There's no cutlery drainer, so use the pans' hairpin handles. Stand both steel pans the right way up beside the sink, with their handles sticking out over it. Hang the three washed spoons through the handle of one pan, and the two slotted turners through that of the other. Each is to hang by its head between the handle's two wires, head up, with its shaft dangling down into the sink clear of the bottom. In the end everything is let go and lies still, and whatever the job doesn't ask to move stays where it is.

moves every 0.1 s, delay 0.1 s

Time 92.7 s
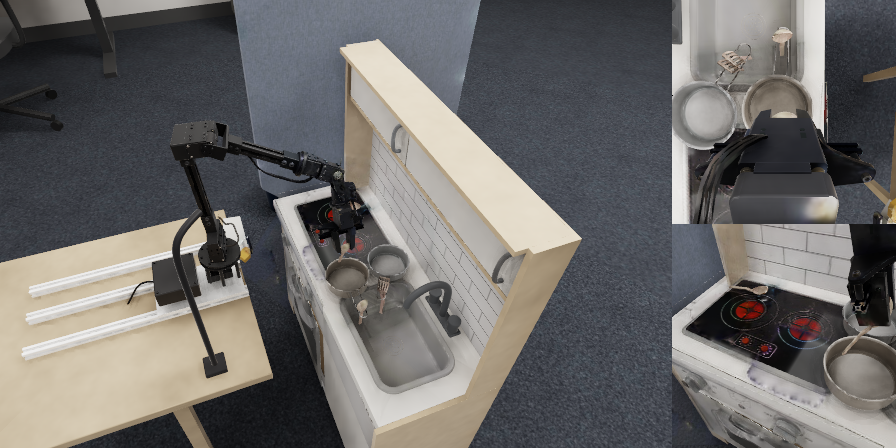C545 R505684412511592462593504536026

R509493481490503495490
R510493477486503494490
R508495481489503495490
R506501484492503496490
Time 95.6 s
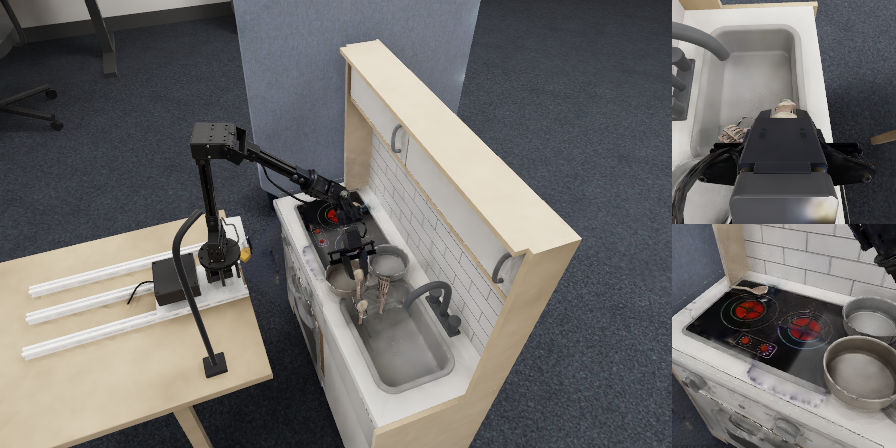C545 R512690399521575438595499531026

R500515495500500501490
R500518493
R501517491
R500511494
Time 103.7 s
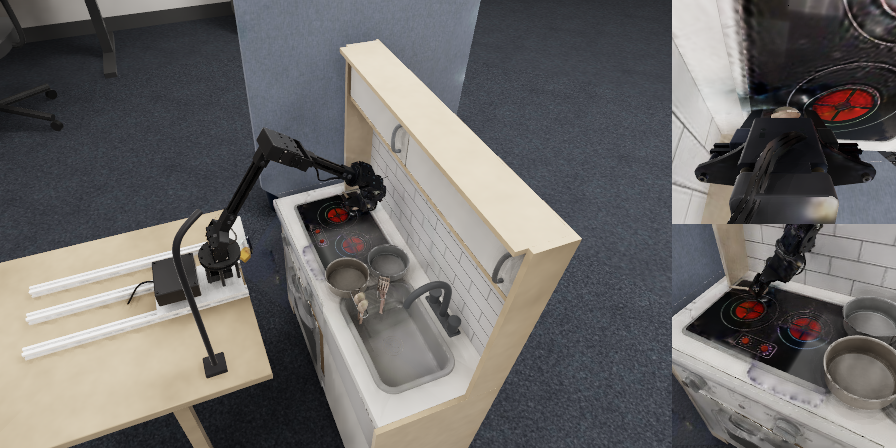C545 R513713479473581552589500545041

R499503500
hold
hold
hold
R500501499499501500460
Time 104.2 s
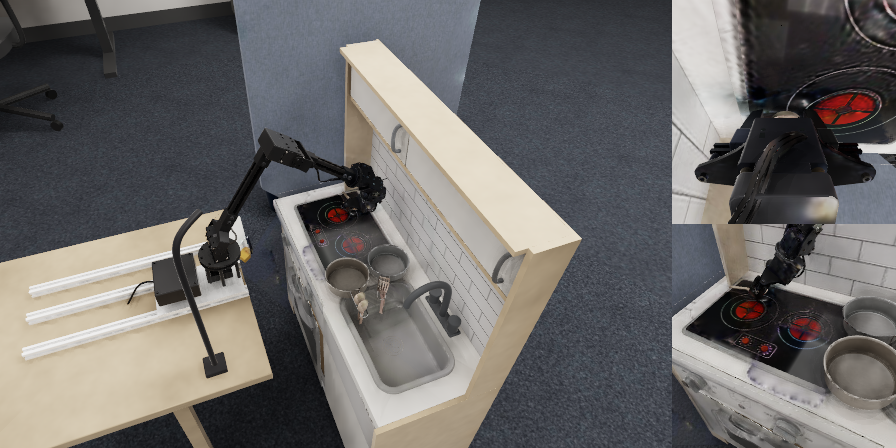C545 R513713479474582552589500545041

R500501500500501500460
R499501500500500500474
R499501499499500501475
R499500499499500501475
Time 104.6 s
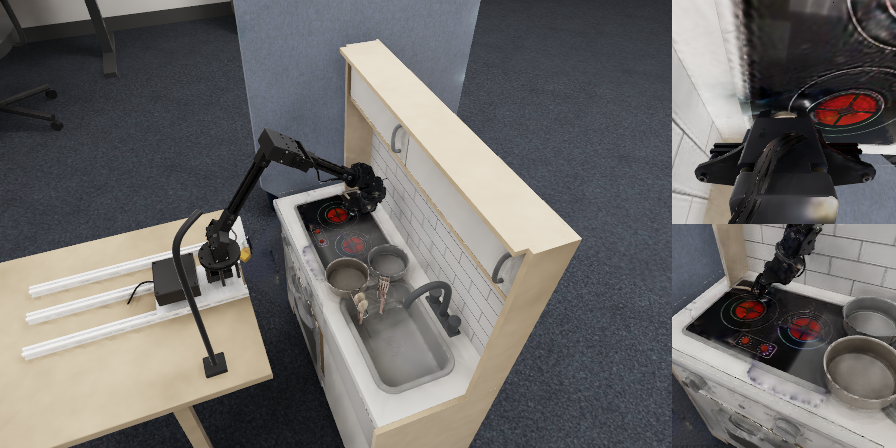C545 R513713479474582552589500545026

R500490491496501499490
R501480484493502497490
R501478477488502495490
R501478473485502493490
R500480470484502493490
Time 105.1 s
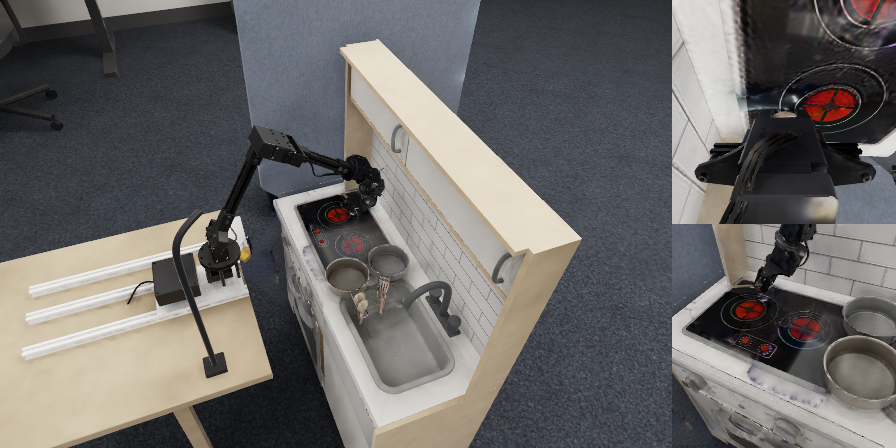C545 R513707472480590538589501545026

R500482468484503493490
R501482465484503493490
R501482463484503493490
R501488475490503496490
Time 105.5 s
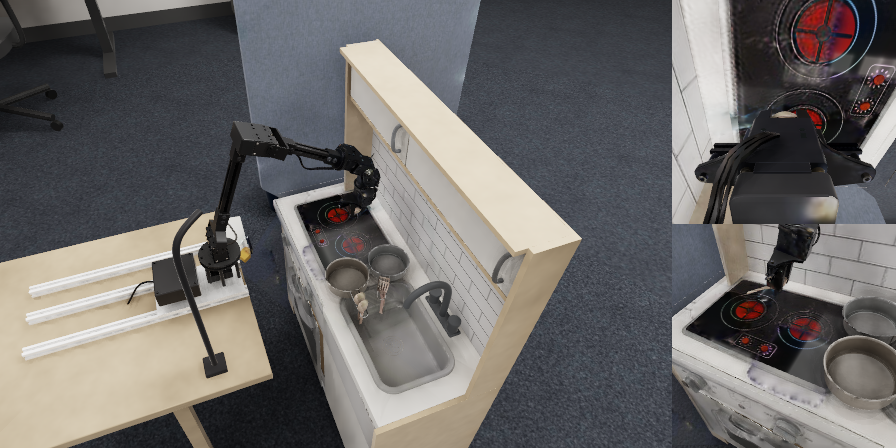C545 R513701459491598515590502544026

R500488475491503496490
R499488466486503495490
R500489474490503496490
R501488474490503495490
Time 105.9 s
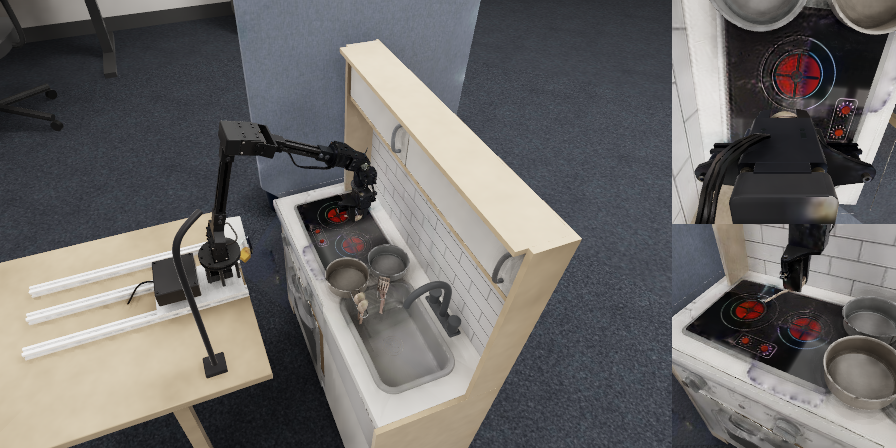C545 R513696450497600502590502543026

R499488466485503494490
R499489474490503496490
R499489474490504496490
R499488465486504494490
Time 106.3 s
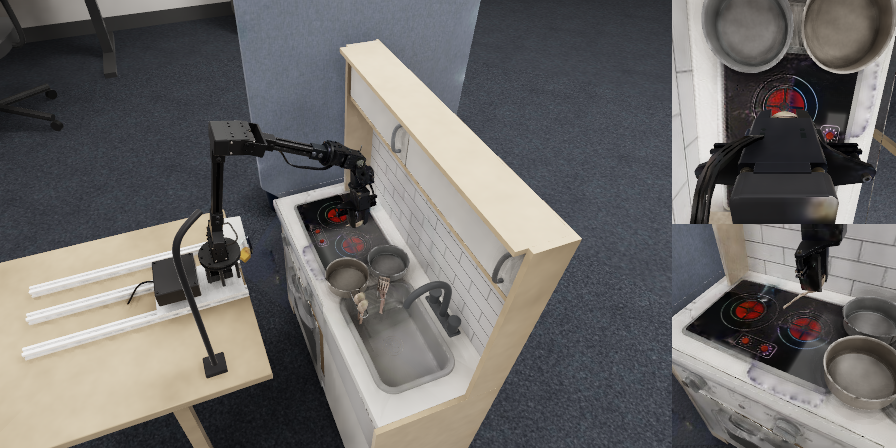C545 R513693440504599485591503541026

R499489473490503496490
R499489473490504495490
R499488466486504494490
R499490474490503495490
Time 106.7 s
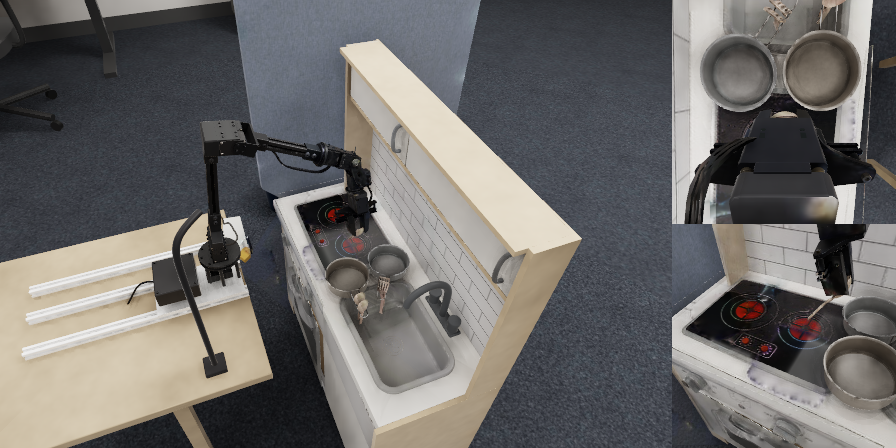C545 R513689428511594468592503539026

R499490473490503495490
R499488466485503493490
R499491475490504495490
R498492477490503496490
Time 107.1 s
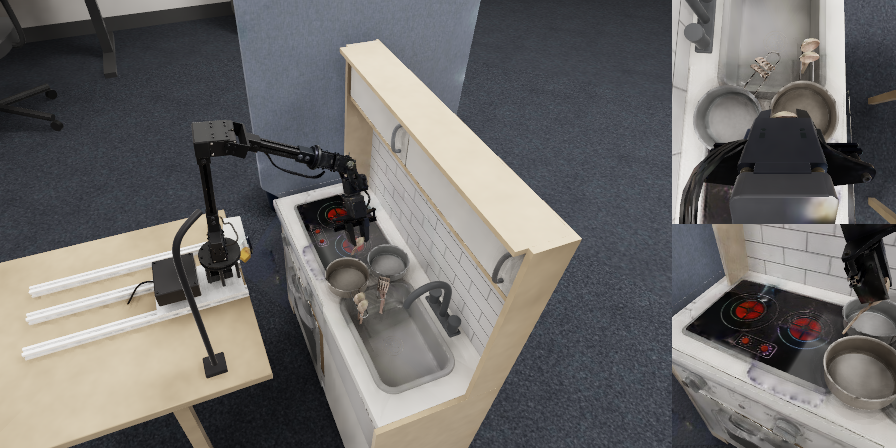C545 R512685418515587454593503537026

R499490469485503494490
R498493477491503495490
R498495480491503495490
R499494476488503493490
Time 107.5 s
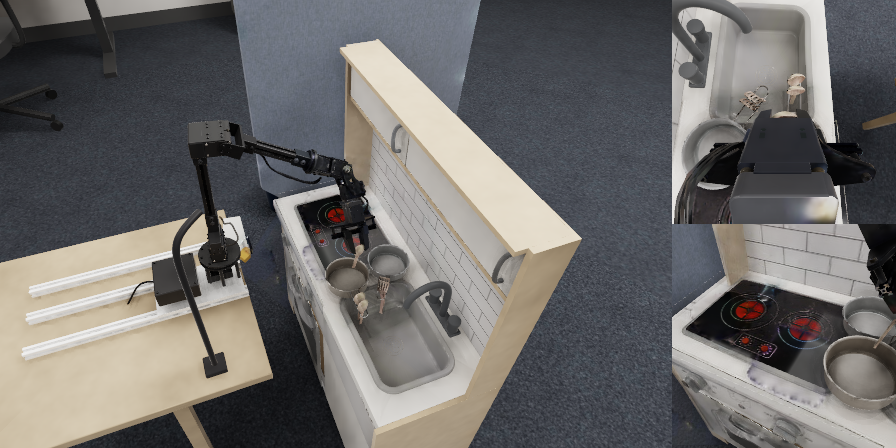C545 R512682410520577439594504535026

R498495481491503495490
R499499484492502496490
R499501484492502496490
R498503485494502497490
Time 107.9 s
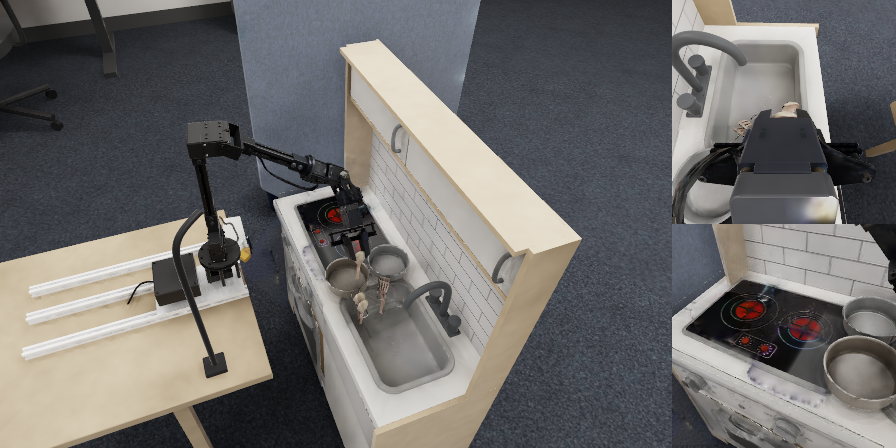C545 R512681404523568430594502534026

R499502488495502497490
R499502489495502498490
R499505492497502499490
R499507495
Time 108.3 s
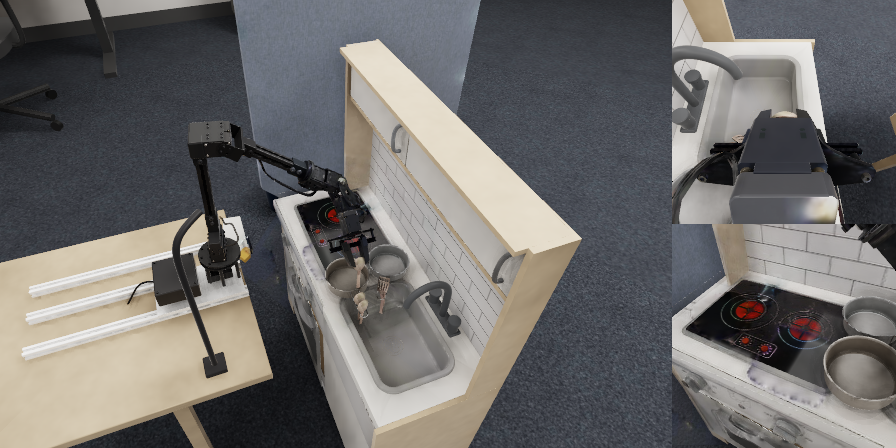C545 R512682400525562426595501533026

R500507497
R500505497
R499503496
R499501496
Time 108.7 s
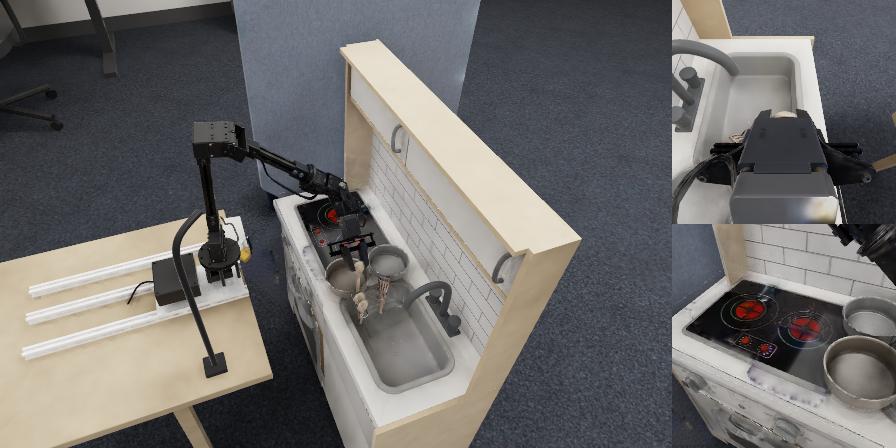C545 R512685400524562426595502532026

R500499497
R500499497
R500499496
R500499498
hold
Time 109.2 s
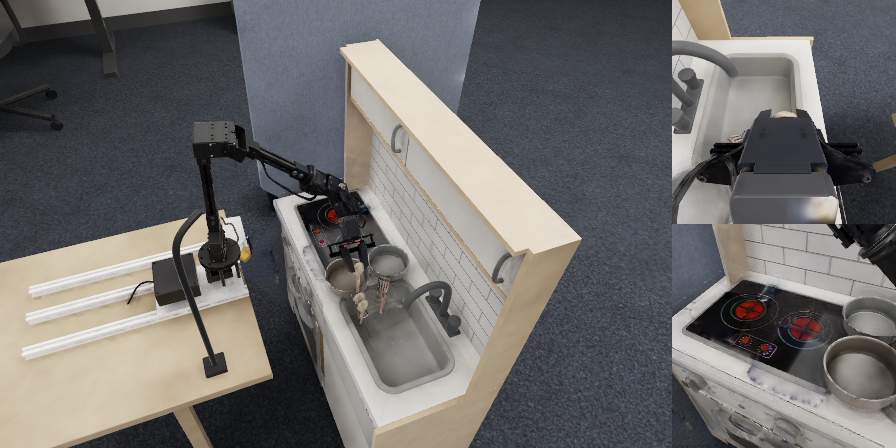C545 R512685400524562425595501532026

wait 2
R500505500
R501511501500499500490
R500512500
R499509500
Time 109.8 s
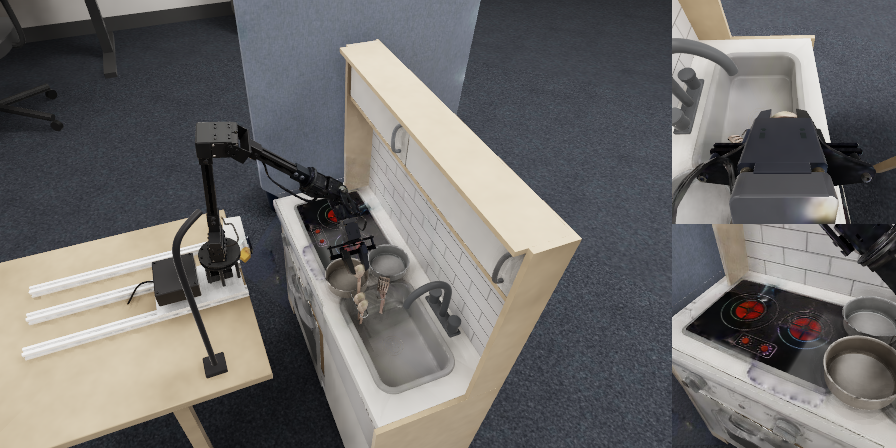C545 R512687400525562425595501532026

R500508500
R500509500
R499513500
R499516500
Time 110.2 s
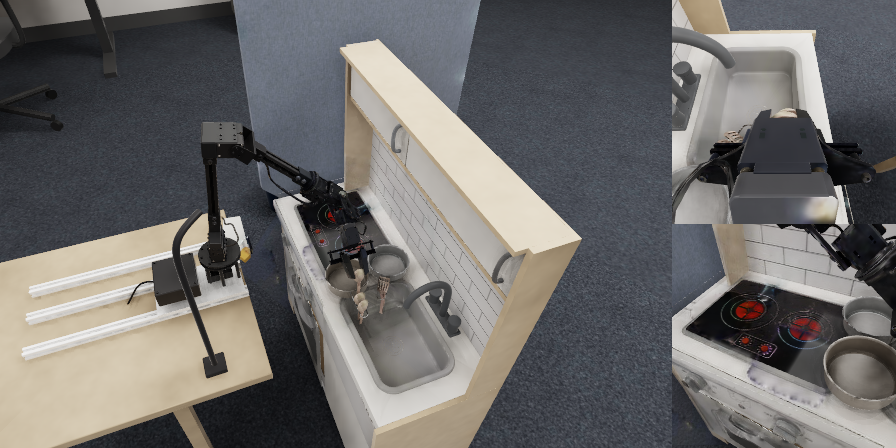C545 R512691399525562425595500532026

R499518500
R499518500
R499512500
R499510500
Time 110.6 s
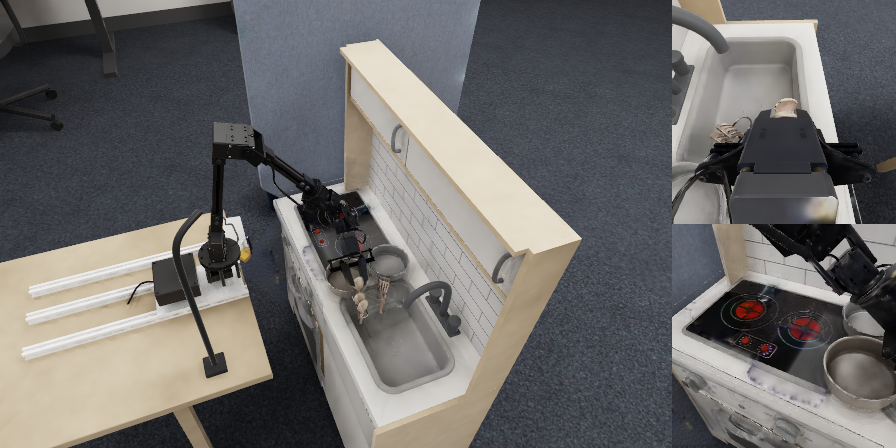C545 R512697399525562425595501532026

R500510501
R500510501
R499507500
R500506502
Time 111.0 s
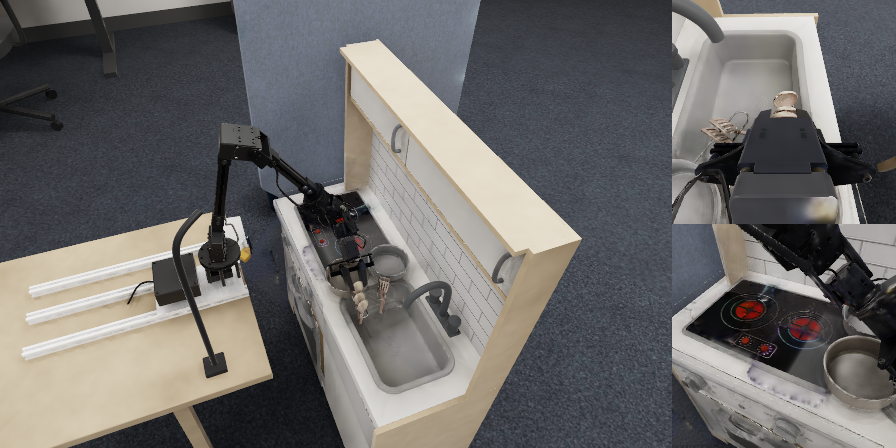C545 R512700399525561425595501532026

R500507503
R500508504501498501490
R500508504
R500505502
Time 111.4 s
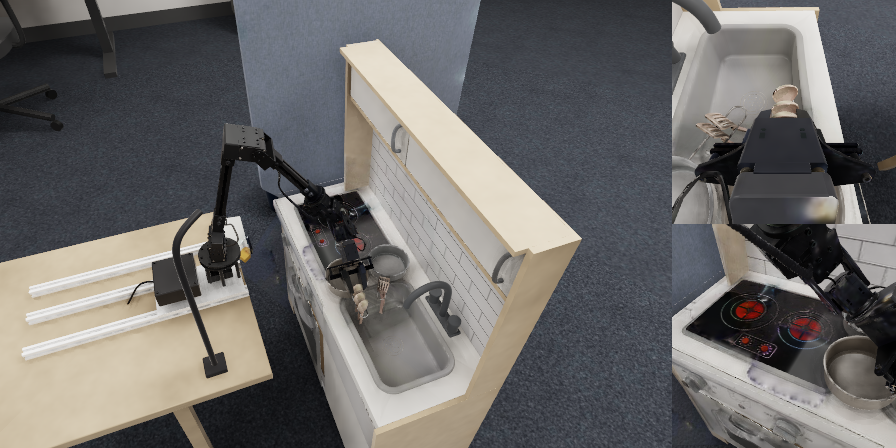C545 R512702399525562426595501532026

R500502502
hold
hold
R500501501500500500516
R500501501500500500516
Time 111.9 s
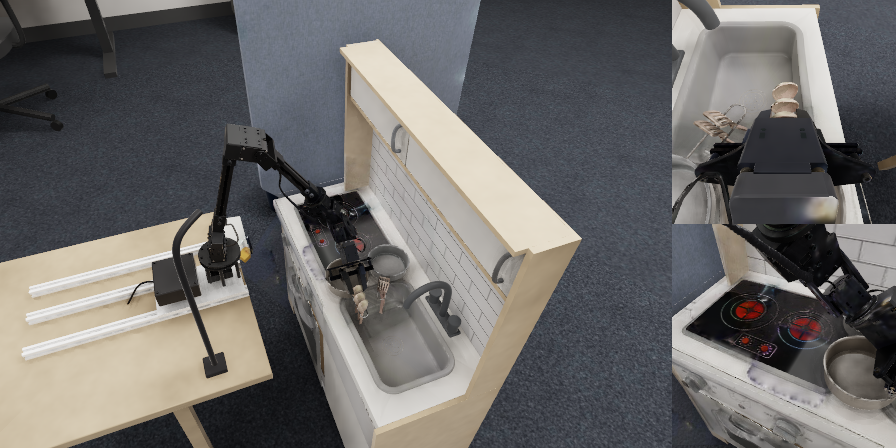C545 R512703399525562426595501532028

R500500501500499500513
hold
hold
hold
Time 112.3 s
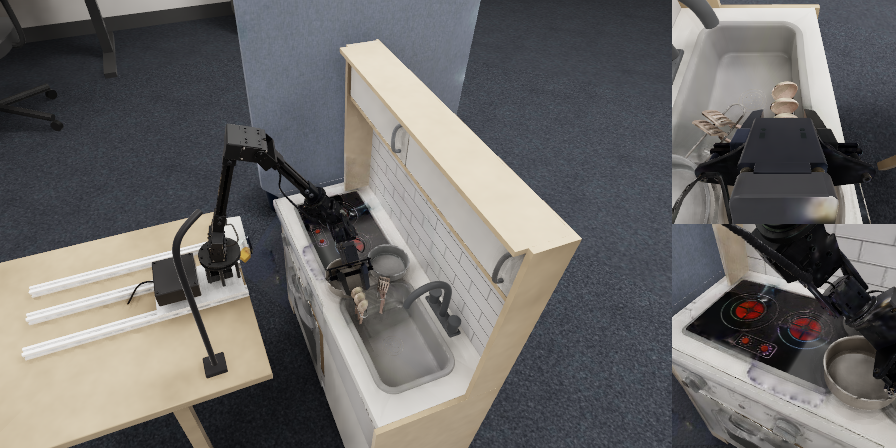C545 R512703399525562426595501532041

hold
R497490505
R493479509
R486468514
R480462517
R477460519
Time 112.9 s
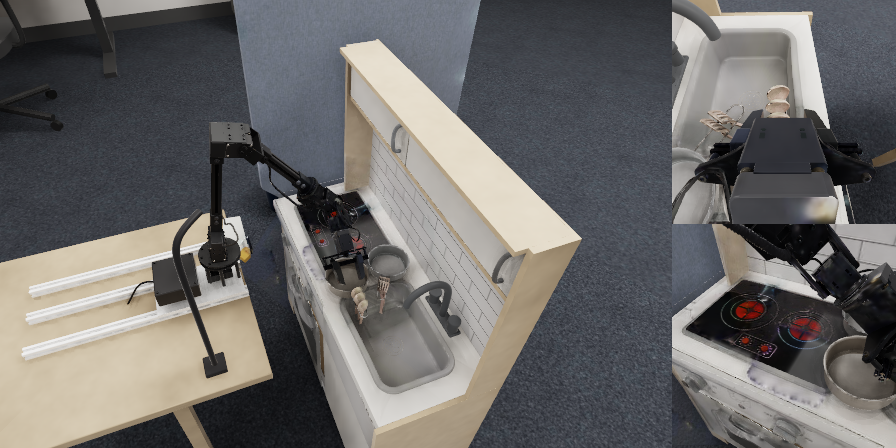C545 R506693403524562426595501531041

R476459519
R486475512
R496491506
R498500501
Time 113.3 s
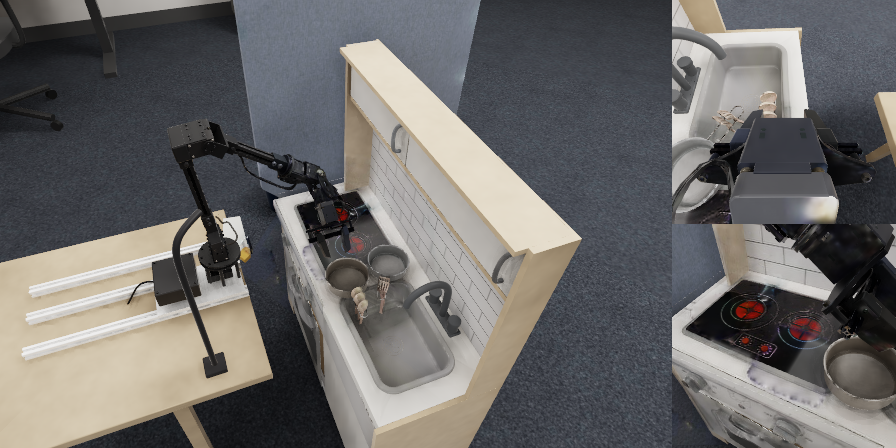C545 R501682408527562426595498532041

R498500501
R498500501
R498501501
hold
hold
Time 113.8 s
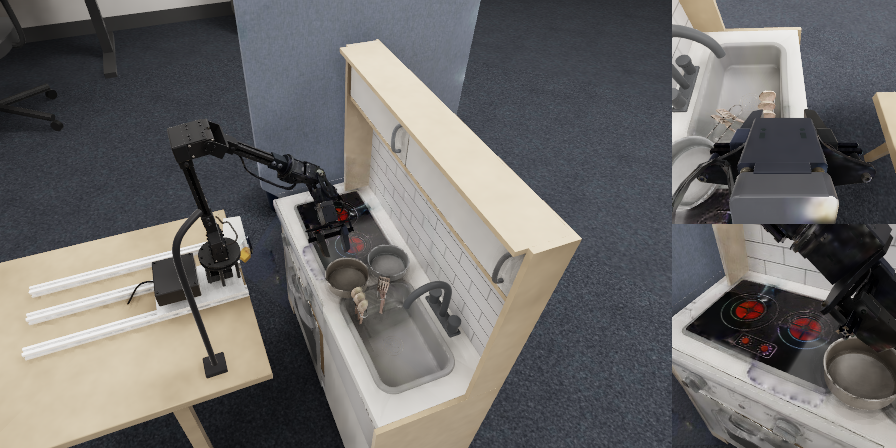C545 R501682408526562426595499532041

hold
hold
hold
hold
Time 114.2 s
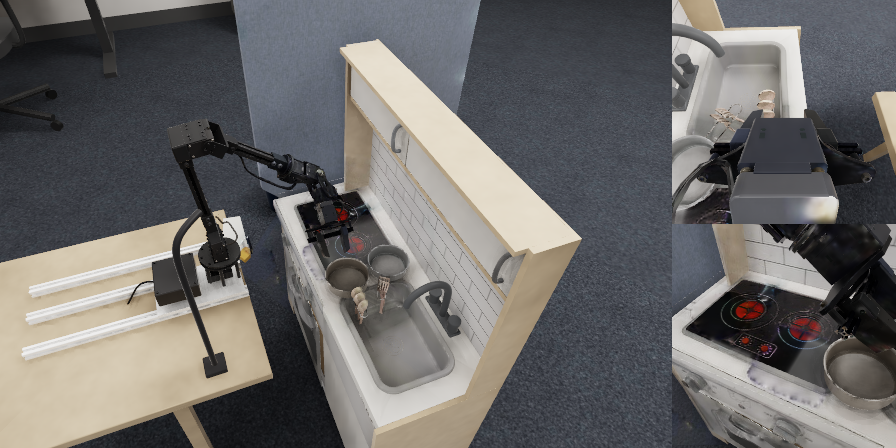C545 R501682408526562426595499532041

hold
hold
hold
hold
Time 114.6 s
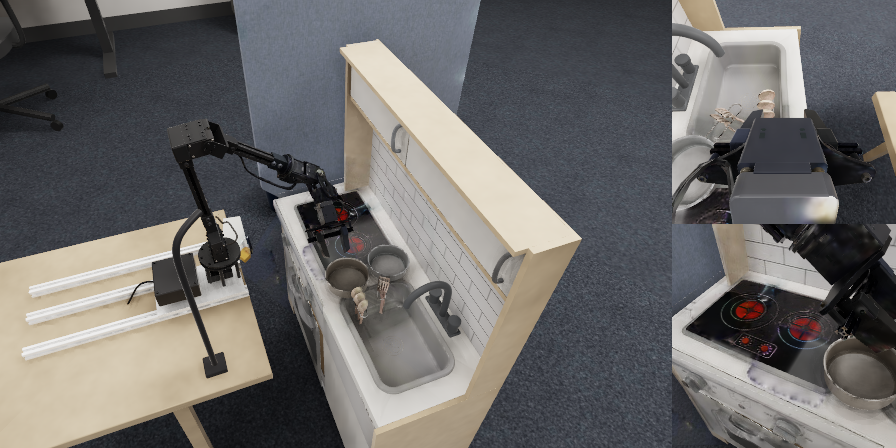C545 R500682408526562426595499532041

hold
hold
hold
hold
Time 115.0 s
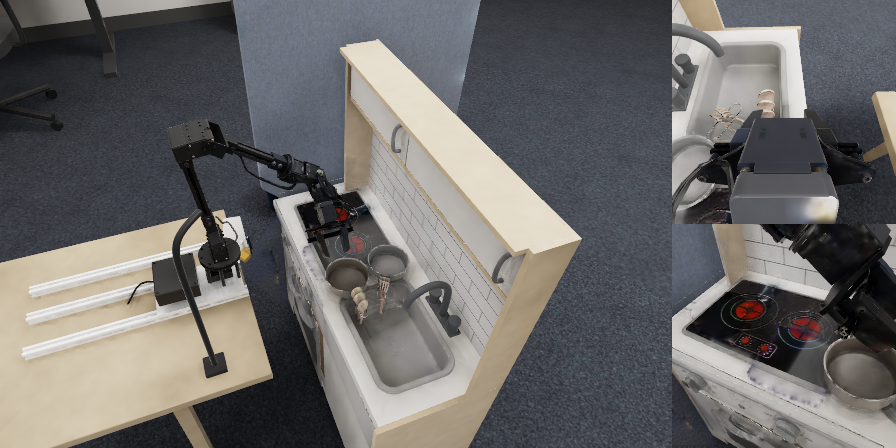C545 R500682408526562426595499532041

done
